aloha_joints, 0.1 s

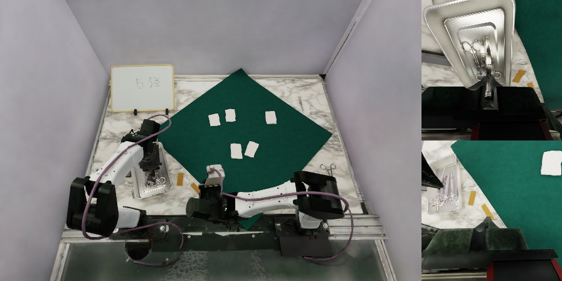R joints 87 99 55 -15 51 69, 132 65 69, 80 28 -54, 17 -95 -25, 0. L joints -13 77 48 -48 -7 -20, 223 266 61, 24 8 -97, 15 -99 -4, 12. Camera -154 41 950, 49 -1 -87, -2 -100 0
[-0.229, 1.343, 0.832, -0.830, -0.125, -0.344, 0.14, 1.519, 1.733, 0.963, -0.254, 0.898, 1.208, 0.00]

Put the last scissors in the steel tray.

[-0.212, 1.316, 0.779, -0.702, -0.104, -0.294, 0.00, 1.533, 1.810, 0.942, -0.085, 0.983, 1.202, 0.00]
